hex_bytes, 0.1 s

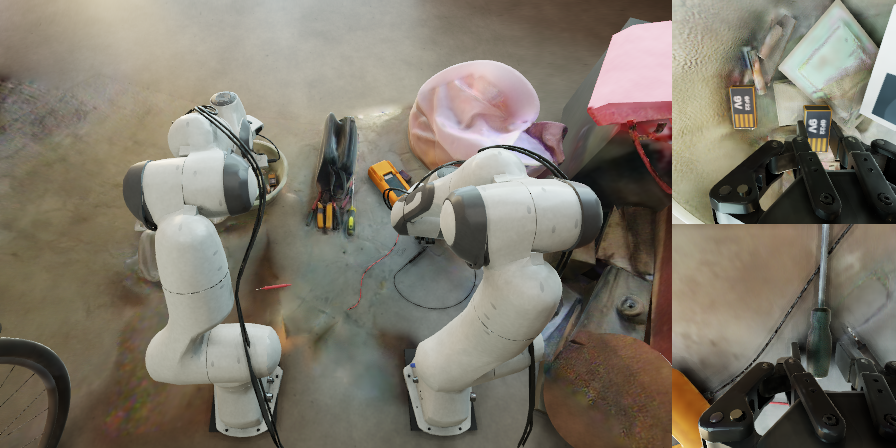R 290 1101 533, 0 100 -1, 0 -1 -100, 39. L -285 1073 752, 0 100 0, -99 0 -14, 26. Camera 1117, 1 89 46, 100 -1 0

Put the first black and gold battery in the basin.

8008008008008008008B27FD7FC7FE800800800FFD
